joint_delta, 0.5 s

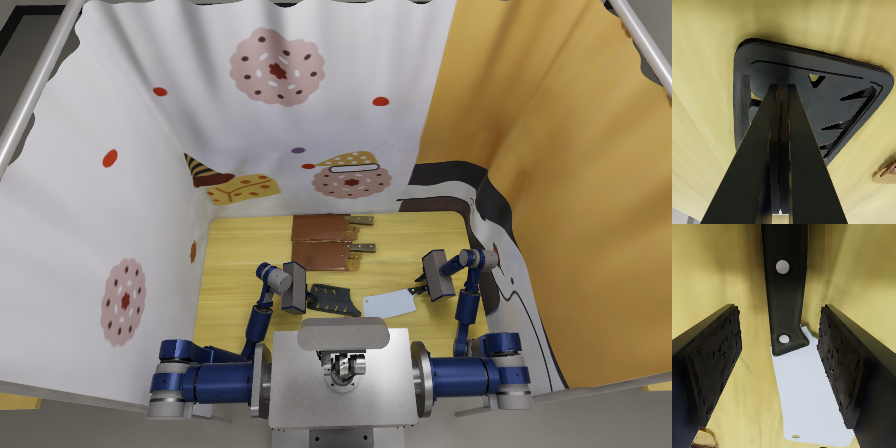R joints -83 82 104 -120 25 126 84, 354 -301 42, 7 23 -97, -99 -10 -9, 40. L joints -89 -115 127 -116 1 114 -125, 320 84 35, 1 -41 -91, 100 0 1, 0. Camera -112 21 1369, 48 -2 -88, -3 -100 1

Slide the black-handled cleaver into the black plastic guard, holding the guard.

R495496495509497491499499 L504501497502496491503500
